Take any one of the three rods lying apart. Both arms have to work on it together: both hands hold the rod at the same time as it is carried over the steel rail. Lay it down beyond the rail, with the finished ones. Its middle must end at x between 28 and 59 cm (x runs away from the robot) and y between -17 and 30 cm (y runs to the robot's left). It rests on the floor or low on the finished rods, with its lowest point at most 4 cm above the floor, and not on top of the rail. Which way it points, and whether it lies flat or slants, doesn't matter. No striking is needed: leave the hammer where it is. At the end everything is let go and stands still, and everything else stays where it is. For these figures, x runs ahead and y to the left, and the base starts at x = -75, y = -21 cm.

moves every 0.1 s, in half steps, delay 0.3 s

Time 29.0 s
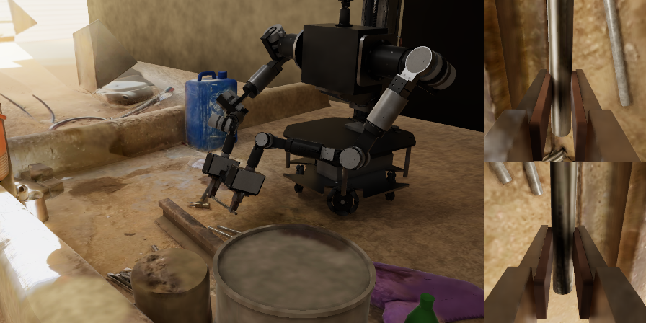C520 R463706698468591472425458449011e491643803 L486706664462590481575543551010e594645650 E500558

B505499500
B510497500
B515496500
B518495500
B519495500
B519495500
B519495500
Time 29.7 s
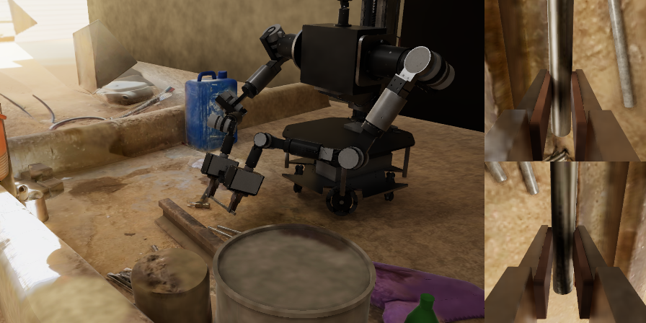C520 R462706697468591472425458449011e489643802 L484706664462590481575543551010e592645650 E500558

B519494500
B519494500
B519494500
B519494500
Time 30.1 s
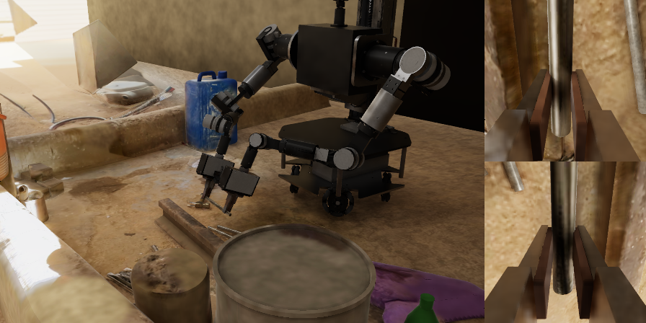C520 R457706695468591472425458449011e484643800 L480706662462590481575543551010e588645648 E500558

B519494500
B519494500
B519494500
B519494500
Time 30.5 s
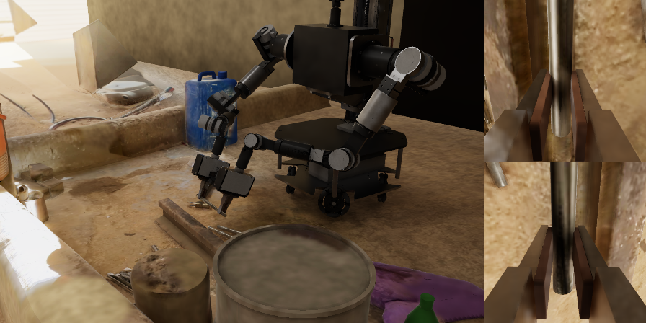C520 R453706693468591472425458449011e480643799 L475706660462590481575543551010e583645646 E500558

B519494500
B519494500
B519494500
B519494500
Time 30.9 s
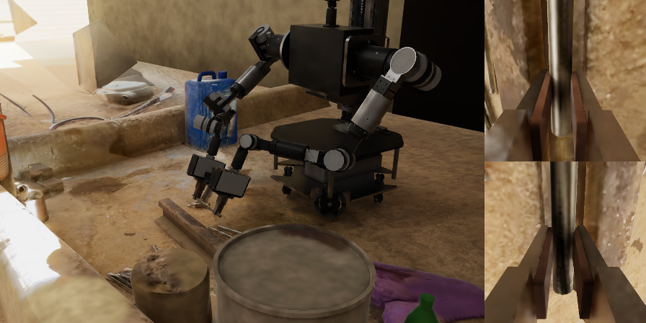C520 R449706692468591472425458449011e476643797 L471706659462590481575543551010e579645645 E500558

B519494500
B519494500
B519494499
B519494499
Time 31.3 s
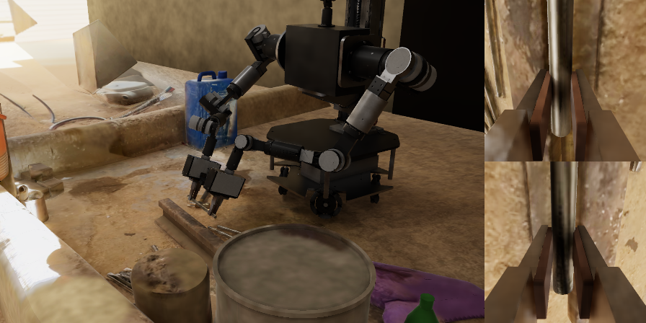C520 R444706690468591472425458449011e471643795 L466706657462590481575543551010e574645643 E500558

B519494500
B518494500
B518494500
B518494500
